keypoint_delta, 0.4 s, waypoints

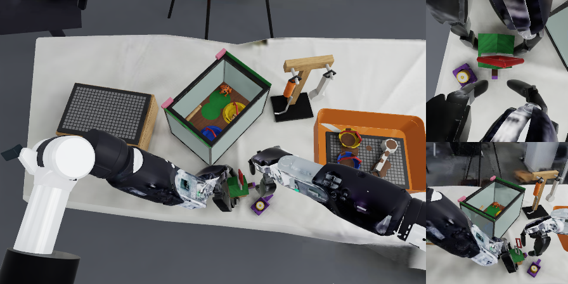R 97 728 193, -17 99 -4, -24 0 97, 27, tips 20 1 148, 13 51 146, 0 30 93, -13 21 91, -33 33 92. L 54 755 181, 77 64 5, -7 0 100, 39, tips 19 4 149, 29 65 138, 28 31 78, 40 30 74, 52 31 72. Camera 770, 0 93 37, 100 0 0

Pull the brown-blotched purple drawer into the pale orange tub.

R498506500502499495499499506t500501500 L500500500501500483499500517t500500500
